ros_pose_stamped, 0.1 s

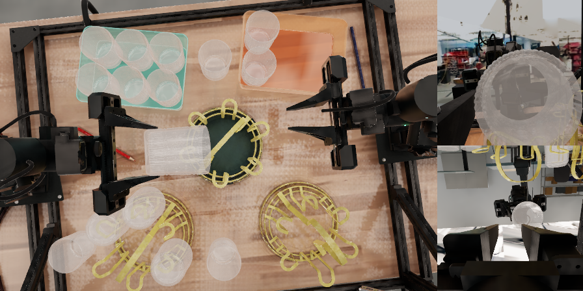R 54 -130 274, 3 99 -11, -100 3 3, 29. L 21 108 320, -10 -98 18, -99 8 -9, 71. Camera 0 9 799, 4 -1 -100, -11 -99 1
right_pose: {position: {x: 0.0538, y: -0.1304, z: 0.2736}, orientation: {x: -0.510, y: 0.542, z: 0.472, w: 0.473}}
right_gripper: {position: 0.0290}
left_pose: {position: {x: 0.0213, y: 0.1085, z: 0.3200}, orientation: {x: 0.407, y: -0.492, z: 0.543, w: 0.545}}
left_gripper: {position: 0.0711}

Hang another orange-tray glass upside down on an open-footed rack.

right_pose: {position: {x: 0.0662, y: -0.1255, z: 0.2554}, orientation: {x: -0.527, y: 0.567, z: 0.448, w: 0.448}}
right_gripper: {position: 0.0298}
left_pose: {position: {x: 0.0072, y: 0.1407, z: 0.3178}, orientation: {x: 0.407, y: -0.534, z: 0.519, w: 0.529}}
left_gripper: {position: 0.0571}
